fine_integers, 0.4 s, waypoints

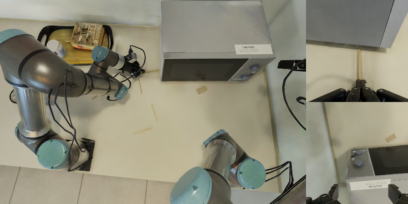R 379 -462 428, 48 0 -88, 0 100 0, 88. L 508 105 25, 15 -61 -77, -97 -24 0, 3. Camera 11 9 1012, 30 1 -95, 9 -100 1
37857,-46233,42846,-17,26408,14,8759,50842,10527,2452,20636,-16198,7380,311

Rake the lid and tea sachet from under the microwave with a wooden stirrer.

37858,-46233,42850,-17,26407,13,8760,52427,4154,2124,20682,-16298,7242,7
